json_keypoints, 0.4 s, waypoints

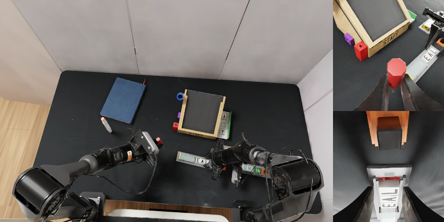R 210 -151 24, 3 43 -90, -98 19 6, 32. L 241 57 142, 42 -73 -54, -80 -58 16, 14. Camera -15 18 1012, 41 2 -91, 5 -100 1
{"right": {"points": [206.6, -201.7, 132.7, 235.3, -155.4, 22.7, 184.7, -145.8, 25.6]}, "left": {"points": [190.2, 144.6, 206.3, 227.2, 47.2, 144.4, 254.0, 66.7, 139.0]}}

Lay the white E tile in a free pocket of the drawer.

{"right": {"points": [205.2, -161.7, 146.0, 240.4, -117.3, 37.2, 190.2, -107.6, 36.9]}, "left": {"points": [190.2, 144.6, 206.3, 232.6, 51.1, 143.3, 248.6, 62.7, 140.1]}}
